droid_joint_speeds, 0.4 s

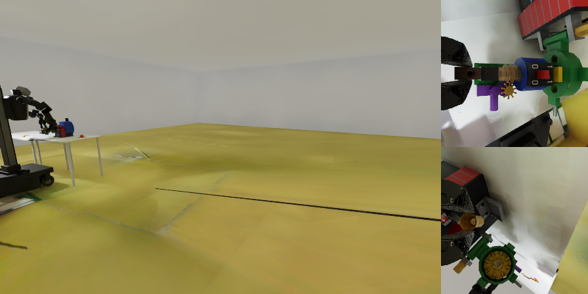R joints -14 -79 65 -109 92 -1 -22, 312 -189 117, 39 79 -48, -42 61 67, 27. L joints -42 59 -61 -98 5 7 -69, 382 192 122, -16 -48 -86, -94 33 -1, 18. Camera -1644 -3842 562, 90 38 -21, 39 -92 0

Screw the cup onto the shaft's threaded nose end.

[0.32, 0.75, -0.07, 0.65, 0.40, 0.70, -0.83, 1.00, 0.00, 0.00, 0.00, 0.00, 0.00, 0.00, 0.00, 0.96]
